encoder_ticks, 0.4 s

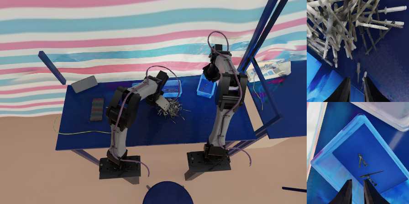R joints -10 122 99 -57 1 55, 446 -307 82, 18 -4 -98, -89 -43 -14, 13. L joints -34 114 79 -47 -7 95, 339 31 41, 17 4 -99, -78 62 -11, 14. Camera -172 44 973, 48 -1 -88, -6 -100 -2
1936,3434,3178,1401,2055,2673,13,1666,3348,2942,1510,1966,3132,14

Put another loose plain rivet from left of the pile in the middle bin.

1936,3416,3207,1363,2055,2674,12,1666,3349,2942,1510,1966,3132,15
